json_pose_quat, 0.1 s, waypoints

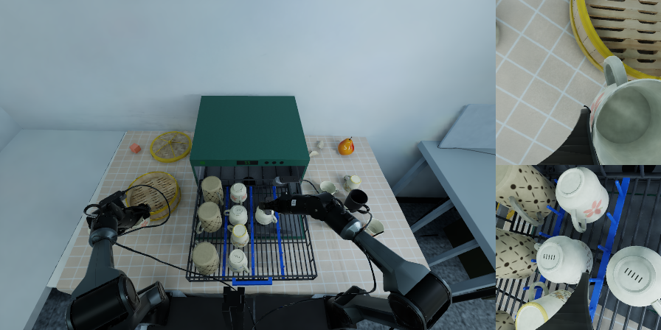R 278 -72 212, 40 50 -77, 30 -87 -40, 75. L 249 407 133, 39 8 -92, 55 -82 17, 67. Camera -97 12 897, 62 0 -78, 2 -100 2
{"right": {"position": [0.278, -0.072, 0.212], "rotation": [0.239, -0.936, -0.101, -0.239], "gripper": 0.075}, "left": {"position": [0.249, 0.407, 0.133], "rotation": [0.025, 0.931, 0.303, 0.203], "gripper": 0.067}}

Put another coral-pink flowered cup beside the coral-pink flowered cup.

{"right": {"position": [0.277, -0.068, 0.228], "rotation": [0.335, -0.928, 0.089, -0.137]}, "left": {"position": [0.269, 0.334, 0.186], "rotation": [0.148, 0.914, 0.291, 0.239], "gripper": 0.055}}
